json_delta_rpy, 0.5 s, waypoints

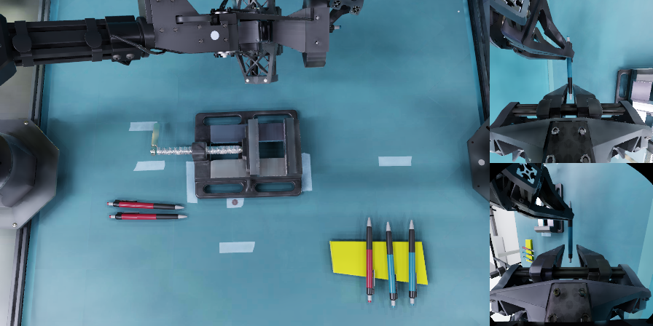R 227 -103 133, -47 33 -82, 87 1 -49, 27. L 213 -30 127, 46 -36 -81, -87 0 -49, 9. Camera -156 1 782, 22 3 -98, -1 -100 -4

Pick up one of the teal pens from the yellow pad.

{"right": {"position": {"x": -4.2, "y": -2.9, "z": -7.0}, "rotation": {"roll": -0.8, "pitch": 0.8, "yaw": 0.6}, "grip": 0.34}, "left": {"position": {"x": 0.0, "y": 0.2, "z": -0.1}, "rotation": {"roll": 0.0, "pitch": 0.0, "yaw": 0.1}, "grip": 0.00}}
